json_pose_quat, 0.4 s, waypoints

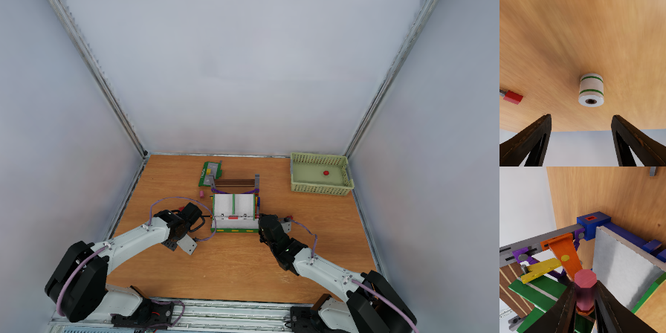R 317 -100 128, 80 28 -53, -55 -1 -83, 16. L 254 254 71, 26 40 -88, -90 44 -6, 55. Camera -51 -64 895, 63 2 -77, 3 -100 0
{"right": {"position": [0.317, -0.100, 0.128], "rotation": [0.415, -0.668, 0.566, -0.247], "gripper": 0.016}, "left": {"position": [0.254, 0.254, 0.071], "rotation": [0.222, -0.521, 0.818, 0.102], "gripper": 0.055}}

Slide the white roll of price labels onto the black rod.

{"right": {"rotation": [0.416, -0.668, 0.565, -0.247], "gripper": 0.000}, "left": {"position": [0.248, 0.260, 0.058], "rotation": [0.220, -0.511, 0.819, 0.138], "gripper": 0.056}}
